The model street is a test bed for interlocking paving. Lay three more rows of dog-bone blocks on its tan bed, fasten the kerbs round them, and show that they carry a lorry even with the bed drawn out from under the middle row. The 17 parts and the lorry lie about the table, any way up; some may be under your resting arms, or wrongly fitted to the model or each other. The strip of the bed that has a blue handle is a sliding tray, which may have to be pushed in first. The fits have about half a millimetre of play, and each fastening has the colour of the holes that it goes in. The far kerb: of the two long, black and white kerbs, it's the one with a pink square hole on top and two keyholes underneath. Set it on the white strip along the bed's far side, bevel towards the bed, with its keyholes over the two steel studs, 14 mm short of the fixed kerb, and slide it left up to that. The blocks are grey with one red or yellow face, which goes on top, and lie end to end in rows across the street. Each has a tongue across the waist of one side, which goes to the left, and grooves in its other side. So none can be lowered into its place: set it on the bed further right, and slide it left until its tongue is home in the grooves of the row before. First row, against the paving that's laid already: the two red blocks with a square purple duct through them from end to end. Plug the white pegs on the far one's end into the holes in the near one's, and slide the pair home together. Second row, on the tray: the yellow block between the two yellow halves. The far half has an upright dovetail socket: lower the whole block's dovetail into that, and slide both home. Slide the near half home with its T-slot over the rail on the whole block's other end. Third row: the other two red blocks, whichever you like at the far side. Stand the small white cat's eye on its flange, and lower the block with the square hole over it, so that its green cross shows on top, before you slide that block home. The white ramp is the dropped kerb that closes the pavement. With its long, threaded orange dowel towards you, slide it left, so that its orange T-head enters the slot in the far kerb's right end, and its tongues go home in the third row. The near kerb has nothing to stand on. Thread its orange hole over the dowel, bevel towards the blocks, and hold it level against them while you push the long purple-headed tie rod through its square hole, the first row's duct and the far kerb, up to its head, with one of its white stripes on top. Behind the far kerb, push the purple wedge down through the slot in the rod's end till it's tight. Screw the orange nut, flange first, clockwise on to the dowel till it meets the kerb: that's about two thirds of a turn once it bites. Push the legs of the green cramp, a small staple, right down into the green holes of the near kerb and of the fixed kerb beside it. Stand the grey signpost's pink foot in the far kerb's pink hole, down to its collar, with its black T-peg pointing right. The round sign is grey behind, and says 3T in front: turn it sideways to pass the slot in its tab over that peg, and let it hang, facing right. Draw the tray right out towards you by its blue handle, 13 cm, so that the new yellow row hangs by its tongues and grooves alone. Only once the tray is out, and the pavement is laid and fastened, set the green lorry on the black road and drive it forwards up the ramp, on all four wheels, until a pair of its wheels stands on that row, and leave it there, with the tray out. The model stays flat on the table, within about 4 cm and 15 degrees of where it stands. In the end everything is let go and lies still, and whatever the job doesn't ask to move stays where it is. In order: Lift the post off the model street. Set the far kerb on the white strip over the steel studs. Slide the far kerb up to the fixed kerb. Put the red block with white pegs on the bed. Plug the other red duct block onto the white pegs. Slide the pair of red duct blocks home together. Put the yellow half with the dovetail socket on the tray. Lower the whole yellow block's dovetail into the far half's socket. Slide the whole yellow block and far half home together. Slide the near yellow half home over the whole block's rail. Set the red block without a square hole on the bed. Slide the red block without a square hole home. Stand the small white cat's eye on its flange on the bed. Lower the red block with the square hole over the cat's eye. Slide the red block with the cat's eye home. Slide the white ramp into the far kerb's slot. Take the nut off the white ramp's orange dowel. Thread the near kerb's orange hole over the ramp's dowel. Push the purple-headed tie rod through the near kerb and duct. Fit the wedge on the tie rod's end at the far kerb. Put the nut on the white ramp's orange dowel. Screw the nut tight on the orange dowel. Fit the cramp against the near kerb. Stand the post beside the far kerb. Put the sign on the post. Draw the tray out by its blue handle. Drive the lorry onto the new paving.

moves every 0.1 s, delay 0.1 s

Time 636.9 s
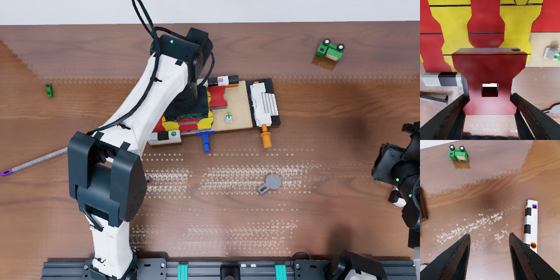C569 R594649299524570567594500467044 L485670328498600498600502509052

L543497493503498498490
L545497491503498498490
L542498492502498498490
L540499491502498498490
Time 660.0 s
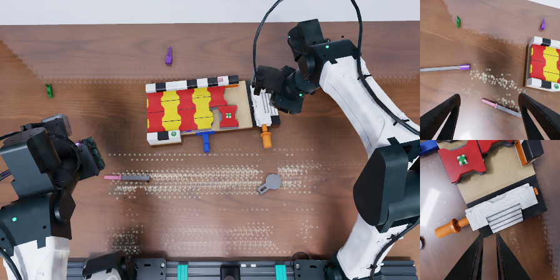C569 R537672339471595513526495596016 L426647301480572566595497532067

R470516499498481503500 L493492499503500505500
R469517500498481503500 L494490501503500503500
R476513497498486503500 L495490501503499503500
R479511498498488503500 L495489501503499502500
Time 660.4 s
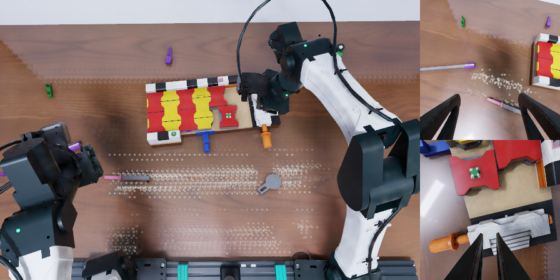C569 R529677340469595505510498599016 L425649299478571567595500532067

R481510498498489503500 L496490501503499502500
R481511498498489502500 L496489501504499502500
R481511496498489502500 L496489501504499502500
R483510496498490502500 L496489501503499502500
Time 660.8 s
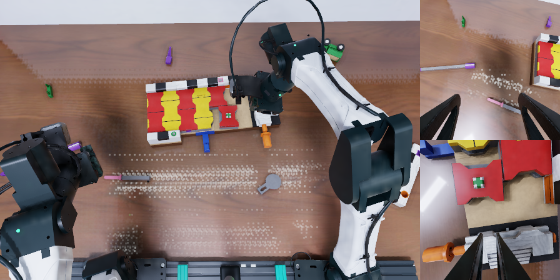C569 R526680340468595502502499600016 L425649299478571567595500532067

R484508497498491503500 L496489502503499502500
R485508497498492503500 L496490502503499502500
R485509496498492503500 L496489502503499502500
R485508496498493502500 L496490502503499502500
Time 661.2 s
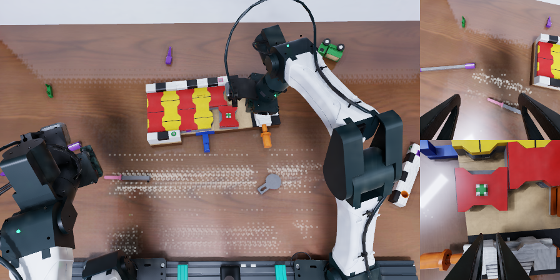C569 R523682340467595499496499600016 L425649299478571567595500532067

R488506496498494502500 L496490502503499502500
R490504497499496502500 L496490502503499502500
R492503497499496502500 L496490501503499502500
R492504496498497502500 L496490501503499502500
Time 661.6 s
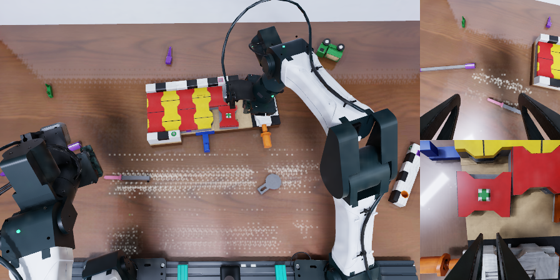C569 R522683340467595498493500600016 L425649299477571567595500532067

R492504496498497502500 L496490501503499502500
R492503496498497502500 L496490501503499502500
R492503496498497502500 L496490501503499502500
R492503497498497502500 L496491501503499502500
R492503497499497502500 L496491501503499502500
R492504497499497502500 L497492501
R492504496498497502500 L497493500
R492504496498497502500 L497493500
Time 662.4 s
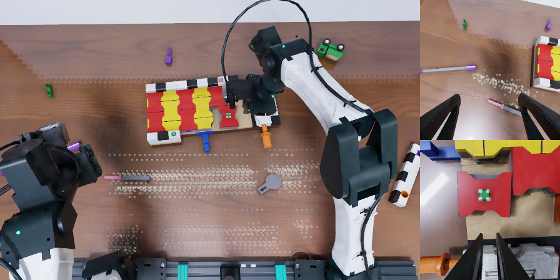C569 R522683340467595498493500600016 L424648299477570568595500532067

R492504496498497502500 L498493501
R492504496498497502500 L498493501
R492504496498497502500 L498494501
R492504496498497502500 L498493501
R493503498499497502500 L498493501
R496502499 L498493501
L498493501
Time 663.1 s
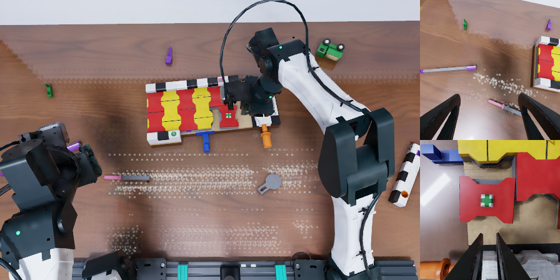C569 R520684339466594496491501600016 L424648299476569568595501532067

L498494501
L498494501
L498494501
R505501501 L499494501
R511503502500501500500 L499494501
